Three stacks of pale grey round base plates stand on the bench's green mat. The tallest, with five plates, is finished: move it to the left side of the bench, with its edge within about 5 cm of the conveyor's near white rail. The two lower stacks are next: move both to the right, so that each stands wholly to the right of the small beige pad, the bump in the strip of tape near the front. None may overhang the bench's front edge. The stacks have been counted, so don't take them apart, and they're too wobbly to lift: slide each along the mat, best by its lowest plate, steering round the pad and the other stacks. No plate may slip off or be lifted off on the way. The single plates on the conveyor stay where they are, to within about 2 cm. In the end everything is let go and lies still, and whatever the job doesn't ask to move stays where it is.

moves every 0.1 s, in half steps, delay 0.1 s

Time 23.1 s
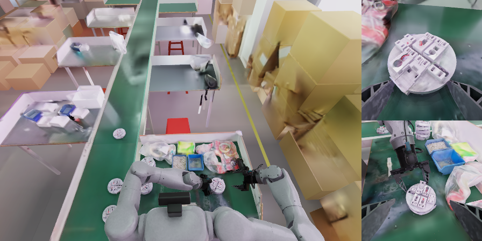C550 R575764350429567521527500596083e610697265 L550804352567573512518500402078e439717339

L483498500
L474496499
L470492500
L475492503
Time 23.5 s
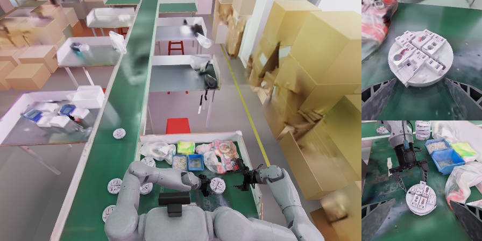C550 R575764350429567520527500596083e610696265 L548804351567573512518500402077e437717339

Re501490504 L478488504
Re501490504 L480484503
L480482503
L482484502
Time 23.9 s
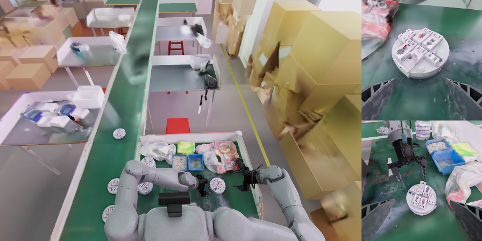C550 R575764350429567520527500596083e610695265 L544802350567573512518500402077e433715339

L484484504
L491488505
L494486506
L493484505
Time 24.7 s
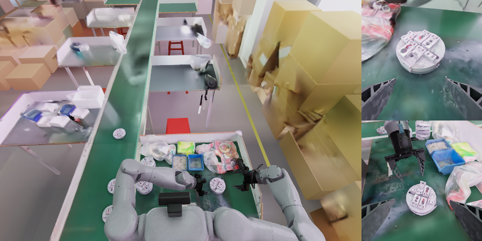C550 R575764350429567520527500596083e610695265 L540797349567573512518500402077e428712340

L496488506
L496488506
L494488506
L496488506
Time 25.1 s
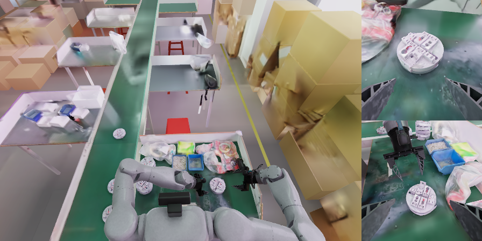C550 R575764350429567520527500596083e610695265 L539796349567573512518500402077e427711340

L496490506
L496490506
L496490506
L496488506
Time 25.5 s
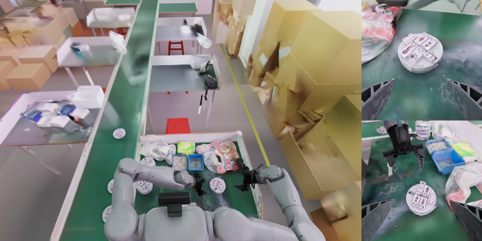C550 R575764350429567520527500596083e610695265 L539794349567573512518500402077e426710340

L496488506
Re501490504 L496488506
Re501490504 L496490506
L498494507
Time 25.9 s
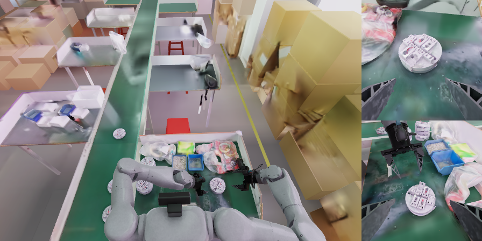C550 R575764350429567521528499596083e610695265 L538793349567573512518500402077e425709340

L498496507
L498496507
L500496506
L500496506
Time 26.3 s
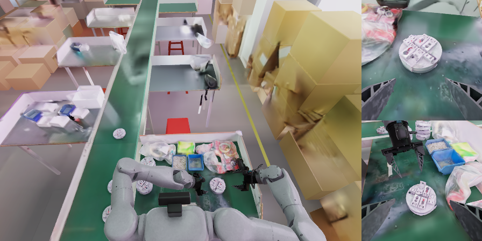C550 R575765350429567520527500596083e610694266 L538792349567573512518500402077e425709340

L499498504
hold
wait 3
L499498503499500498500e495502498
L493490509497500492500e480506492
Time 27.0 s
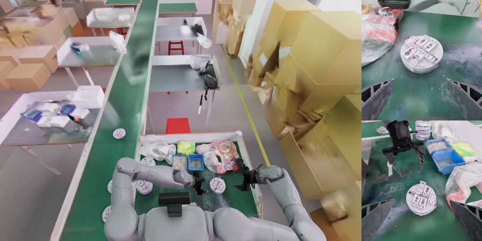C550 R575764350429567520527500596083e610694266 L538792350567573512518500402077e424709339

L485482518495498487500e462510484
L472472527494496483500e444514476
L457464535494496479500e428516465
L438458540496498476500e415514454
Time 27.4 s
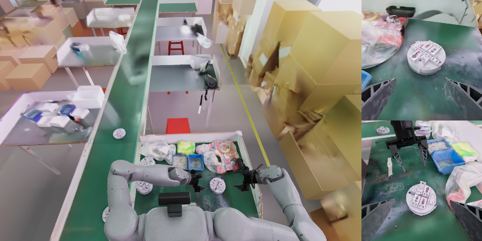C550 R575764350429567520527500596083e610694266 L534787354574566511518495402077e416711336

L416460543500498477500e406512441
L391460544503498480500e401508427
L368466535505502485500e401500417
L346474526509504490500e404490407
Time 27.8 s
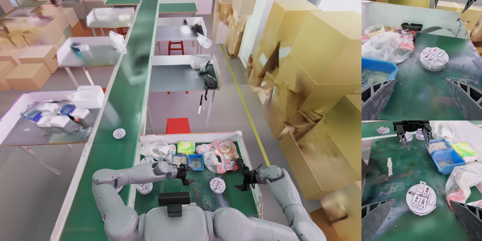C550 R575764350429567520527500596083e610694266 L516778362583554510516494401077e398712324

L327484510512506498500e410482399
L314494491512508509500e418472392
L307500473511512517500e431462391
L303504457509514524500e442452393
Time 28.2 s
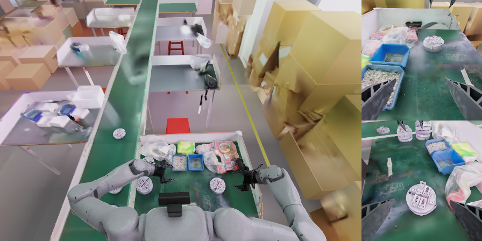C550 R575764350429567520527500596083e610694266 L482775362584554508508502400077e381708304

L303506444505514530500e454446398
L312504434502514533500e466442406
L328502431500514534500e476444417
L347498430497514533500e485448431
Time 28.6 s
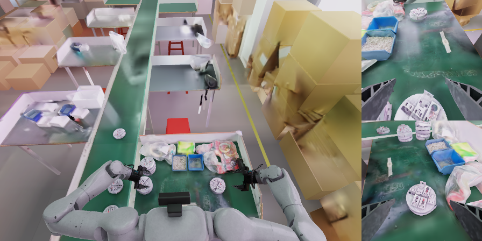C550 R575764350429567520527500596083e610694266 L443776350570571501495505400077e372698285

L373494438494512530500e493456445
L406492453496508523500e496466461
L447492472498506513500e498480477
L480498486e499492492
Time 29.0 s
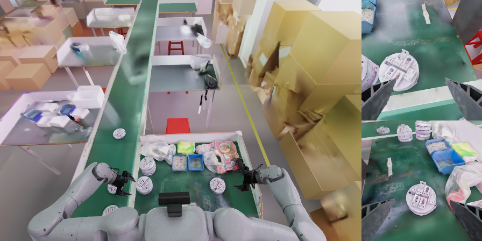C550 R575764350429567520527500596083e610694266 L420775340556583494487501401077e371690275

L499500496
hold
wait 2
L497510503499494496500
L493520509499488496500
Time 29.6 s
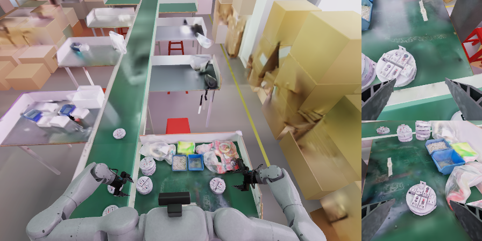C550 R575764350429567520527500596083e610694266 L418775339555583493487501401077e371689274

L488528509499484496500
L490528508498484494500
L490528508498486494500
L493530509498488494500
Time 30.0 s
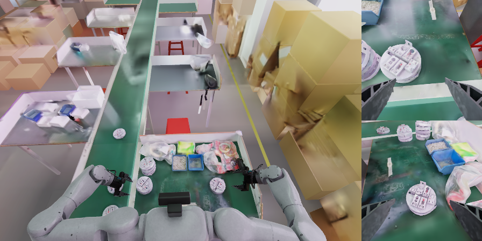C550 R575764350429567520527500596083e610694266 L416780341558581499497501400077e371690275

L493530509498486494500
L493530509499486496500
L495530508499490496500
L499530509498492494500
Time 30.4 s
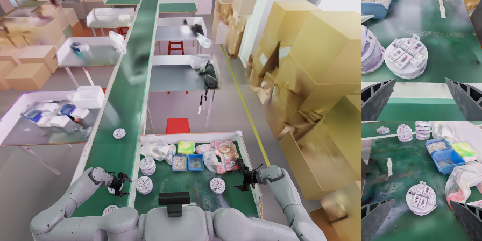C550 R575764350429567520527500596083e610694266 L415785344561579505506501400077e371691276

L499530509499492496500
L501530508499492496500
L503530508499494496500
L505530507499496496500
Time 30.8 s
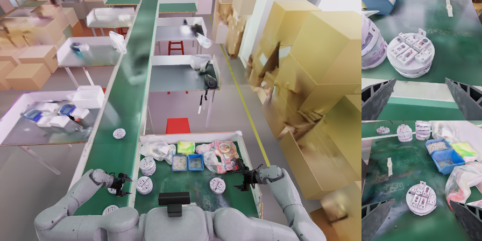C550 R575764350429567520527500596083e610694266 L415790346563578508512501401077e371694279

L507530508500498494500
L507530508500498494500
L509532507
L512530509499498496500
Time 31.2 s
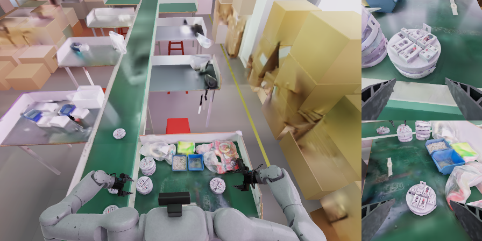C550 R575764350429567520527500596083e610694266 L416795349565575509513501401077e372698282

L514528508
L511528507499498496500
L514528508
L515528507499500496500
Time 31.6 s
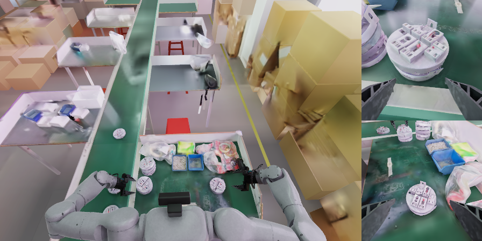C550 R575764350429567520527500596083e610694266 L418800351567574510514500401077e373702285

L519520506
L518516504
L516510503
L513506500
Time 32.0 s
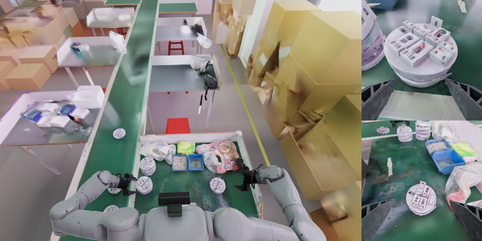C550 R575764350429567520527500596083e610694266 L422803352568573510514500401077e374705288

L514504497
L516502496
L515502495499500498500
L514504493
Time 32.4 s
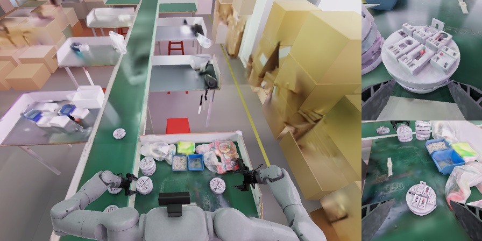C550 R575764350429567520527500596083e610694266 L424804353568573510514500401077e374705288

L516504492500498500500
L517504489
L520502486499498498500
L524502485
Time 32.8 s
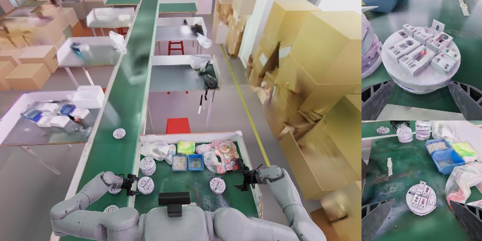C550 R575764350429567520527500596083e610694266 L427804352568572511515501401078e374705287

L528504483497496499500
L529504485
L532504482
L532502482497498499500
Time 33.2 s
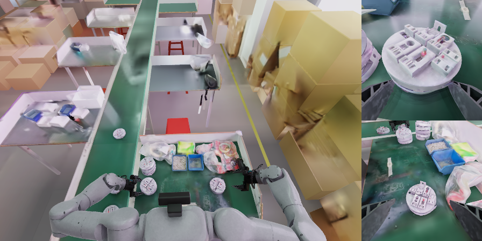C550 R575764350429567520527500596083e610694266 L432804351568572513518501402078e374705286

L530502483
L530504483497498499500
L529504485
L529504487499498498500
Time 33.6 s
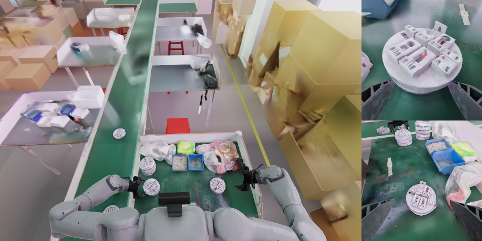C550 R575764350429567520527500596083e610694266 L438804349568572514520501402078e374705286

L532502488
L535502485
L534502488498500501500
L535504490
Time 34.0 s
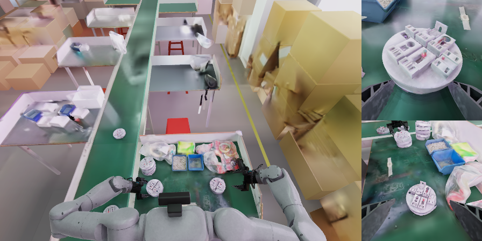C550 R575764350429567520527500596083e610694266 L444804347568571515521501402078e374705286

L535502491
L537502491499500498500
L533502490
L533504490
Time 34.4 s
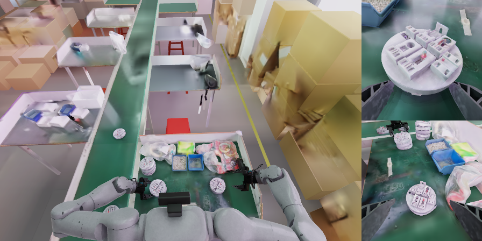C550 R575764350429567520527500596083e610694266 L450804347568571516522501402078e374706287

L534502494
L536502493
L534502494
L535502496
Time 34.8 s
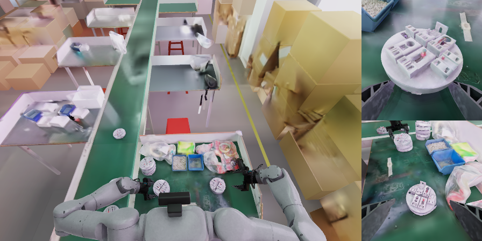C550 R575764350429567520527500596083e610694266 L455804347568571516522501402078e375708288

L535502496499502498500
L535500496
L533502497497504499500
L533502498
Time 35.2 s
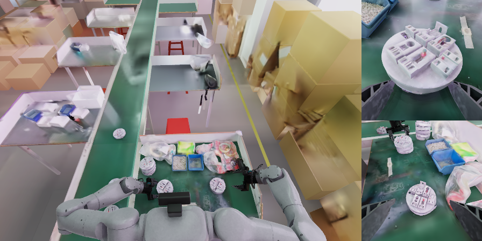C550 R575764350429567520527500596083e610694266 L461804347569571515521501402078e376711290

L532502501500504500500
L531500504
L533500503
L534498500500504500500
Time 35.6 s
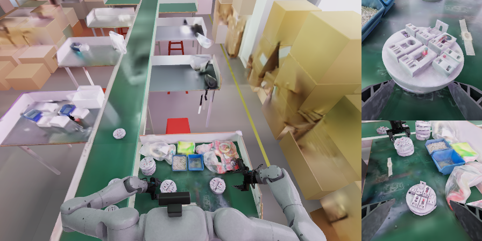C550 R575764350429567520527500596083e610694266 L467804347569571514519500402078e378713293

L534498500
L537500502499506498500
L535500502
L531502504
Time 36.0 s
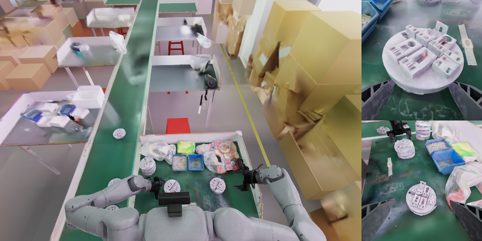C550 R575764350429567520527500596083e610694266 L473804347570571512517500401078e380716295

L530502502500504500500
L532500501
L530502502
L531500504500502500500
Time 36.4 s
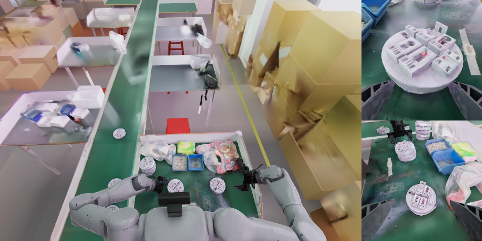C550 R575764350429567520527500596083e610694266 L479804348570571511515500401078e382719298

L531500504
L531502504500504500500
L530502502
L530502502
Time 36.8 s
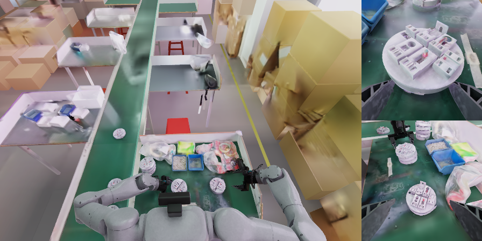C550 R575764350429567520527500596083e610694266 L485804349570571510513500401078e385721301

L530502502
L532502501500502500500
L530500502
L530500502
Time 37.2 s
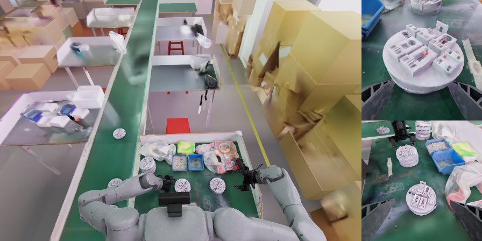C550 R575764350429567520527500596083e610694266 L491804349570571509512500401078e388724304

L532502501
L532502501
L532502501498502501500
L530502500
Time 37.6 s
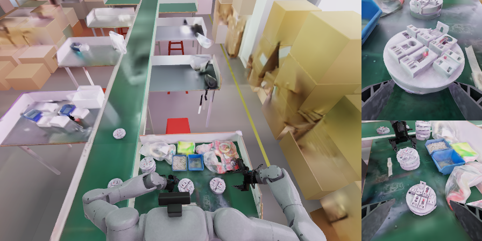C550 R575764350429567520527500596083e610694266 L497804350570571509512500401078e391726306

L532500501
L532500501
L532500501
L530502502
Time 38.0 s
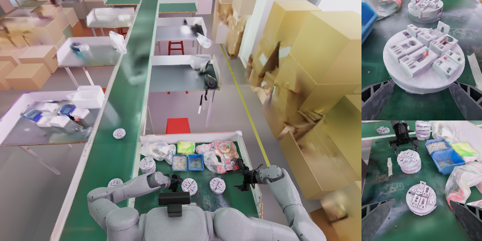C550 R575764350429567520527500596083e610694266 L503804350570571508512500401078e395729309

L530502502
L532502501
L532500501
L532500499
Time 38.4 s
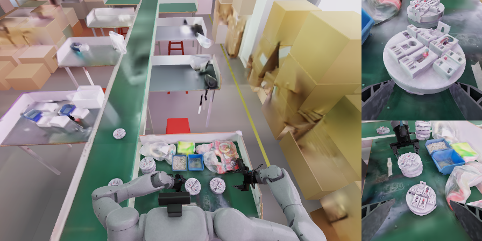C550 R575764350429567520527500596083e610694266 L509804351570571508512500401078e399731311

L530500500
L530502500
L519502499
L515502499
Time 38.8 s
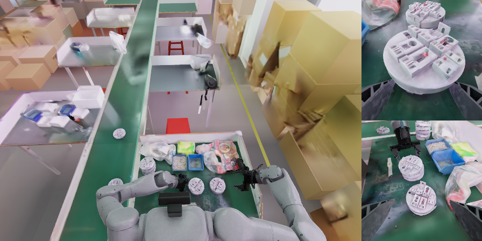C550 R575764350429567520527500596083e610694266 L514804351570571508511500401078e403733313

L515502501
L515502499500502500500
L508502499
L496502499
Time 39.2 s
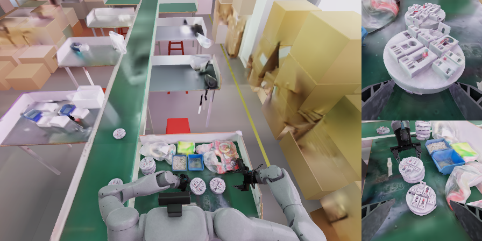C550 R575764350429567520527500596083e610694266 L517804351570571508511500401078e404734314

L489502498
L482502498
L484498497500500500506
L486496497500500500506
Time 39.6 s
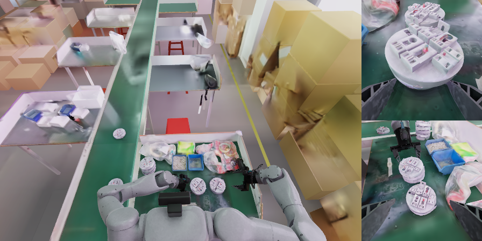C550 R575764350429567520527500596083e610694266 L515804351570571508511500401078e403733313

L487496498
L489496500
L490496502
L489486500
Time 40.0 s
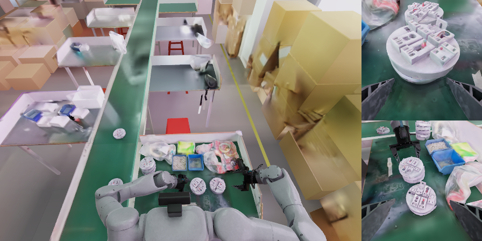C550 R575764350429567520527500596083e610694266 L513803350570571507511500401082e401732312

L485476501
L485474501
L491484503
L496494501
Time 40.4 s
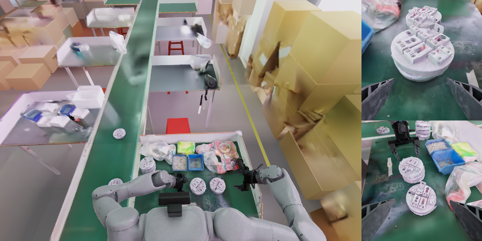C550 R575764350429567520527500596083e610694266 L510799350571570507511500401082e399730312

hold
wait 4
L489484504e489490500
L462446507e464468490
L435402509e439444478
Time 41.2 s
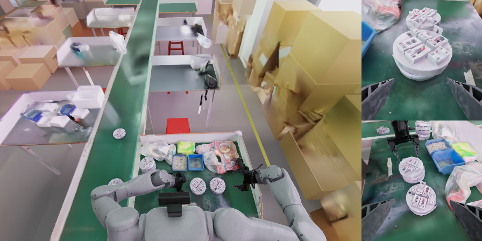C550 R575764350429567520527500596083e610694266 L508796350570571507510499401082e396728311

L422378503e428428467
L431384491e435430462
L454420489e457450471
L479466495e482478485
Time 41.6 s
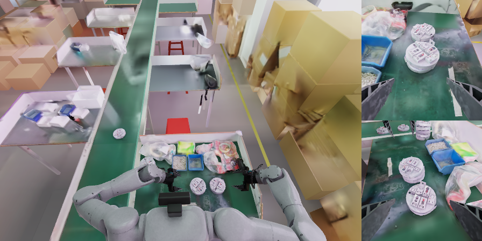C550 R575764350429567520527500596083e610694266 L496775349571571507511499401082e385717306

L495494498
hold
hold
hold
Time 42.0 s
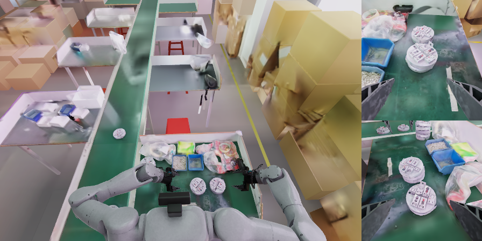C550 R575764350429567520527500596083e610694266 L494773349571570508511500401082e383714304

hold
hold
hold
hold
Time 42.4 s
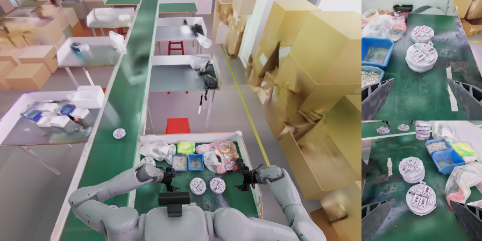C550 R575764350429567520527500596083e610694266 L494773348570571508511500401082e383714304

hold
hold
hold
hold
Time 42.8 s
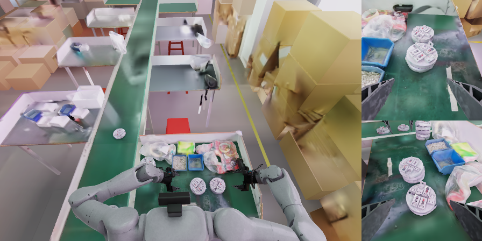C550 R575764350429567520527500596083e610694266 L494773348570571508511500401082e383714304

hold
hold
hold
